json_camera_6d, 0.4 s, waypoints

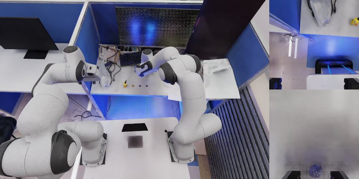R 98 -151 1337, 1 47 88, 100 -3 0, 36. L -305 -45 932, 1 53 85, 100 -2 1, 78. Camera 1115, -1 -49 -87
{"right": {"position": [0.098, -0.151, 1.337], "rotation": [-0.022, -0.881, 0.473, 1.000, -0.026, -0.001], "gripper": 0.036}, "left": {"position": [-0.305, -0.045, 0.932], "rotation": [-0.023, -0.846, 0.533, 1.000, -0.023, 0.007], "gripper": 0.078}}

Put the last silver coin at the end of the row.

{"right": {"position": [0.098, -0.147, 1.351], "rotation": [-0.029, -0.872, 0.488, 1.000, -0.031, 0.004], "gripper": 0.035}, "left": {"position": [-0.305, -0.045, 0.932], "rotation": [-0.023, -0.846, 0.533, 1.000, -0.023, 0.007], "gripper": 0.078}}
